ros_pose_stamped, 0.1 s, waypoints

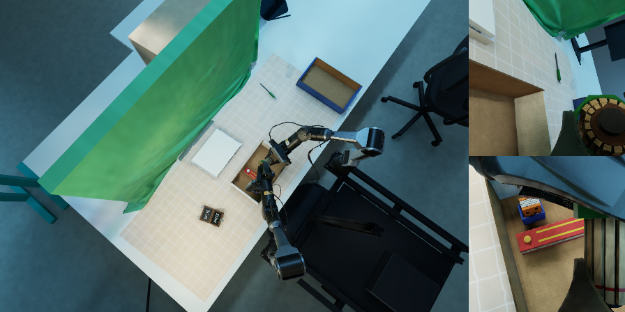R 308 -34 153, 18 67 -72, 96 -28 -2, 36. L 318 17 171, 67 -69 -26, -11 -44 89, 46. Camera 319 238 1218, 13 -16 -98, -78 -63 0
right_pose: {position: {x: 0.3080, y: -0.0341, z: 0.1534}, orientation: {x: -0.744, y: -0.555, z: -0.291, w: 0.232}}
right_gripper: {position: 0.0357}
left_pose: {position: {x: 0.3180, y: 0.0169, z: 0.1706}, orientation: {x: 0.781, y: 0.148, z: 0.335, w: 0.506}}
left_gripper: {position: 0.0459}

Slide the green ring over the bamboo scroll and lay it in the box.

right_pose: {position: {x: 0.3071, y: -0.0313, z: 0.1544}, orientation: {x: -0.743, y: -0.555, z: -0.293, w: 0.233}}
right_gripper: {position: 0.0000}
left_pose: {position: {x: 0.3136, y: 0.0010, z: 0.1634}, orientation: {x: 0.785, y: 0.142, z: 0.332, w: 0.504}}
left_gripper: {position: 0.0006}
